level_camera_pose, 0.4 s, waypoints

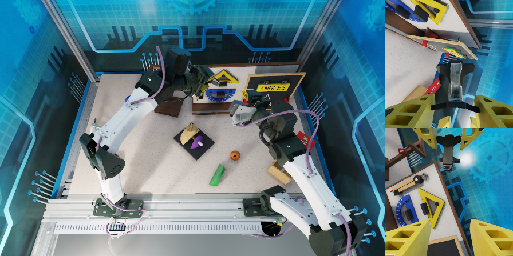R 165 605 467, -49 13 86, 33 -89 32, 38. L 53 588 529, 72 50 48, 42 -86 29, 37. Camera 961, -1 87 50, 100 1 0
R541651367451513586533411532038 L513647382572550548542414529037

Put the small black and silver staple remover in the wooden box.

R534643371444502583531408524039 L515640383576541551535409522030
